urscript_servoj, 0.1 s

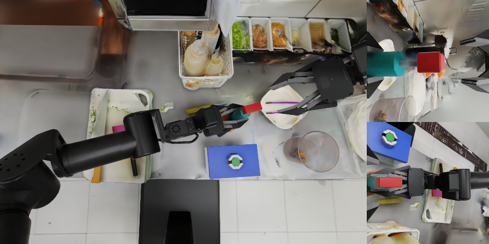R joints -70 -73 67 -104 -40 14 82, 405 -234 304, -17 69 -71, 97 24 0, 51. L joints -50 26 -88 -96 50 -3 0, 391 -186 170, 26 -95 -16, -96 -26 0, 30. Camera 293 -6 707, 14 -1 -99, 0 -100 1
servoj([-1.2164, -1.2666, 1.1725, -1.8088, -0.6962, 0.2364, 1.4227]) # right
rq_move(133) # right
servoj([-0.8708, 0.4539, -1.5438, -1.6762, 0.8694, -0.0478, -0.0073]) # left
rq_move(183) # left

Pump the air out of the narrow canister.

servoj([-1.2288, -1.2685, 1.1652, -1.7872, -0.6979, 0.2307, 1.4515]) # right
rq_move(110) # right
servoj([-0.8796, 0.4612, -1.5379, -1.6976, 0.8782, -0.0366, -0.0027]) # left
rq_move(211) # left
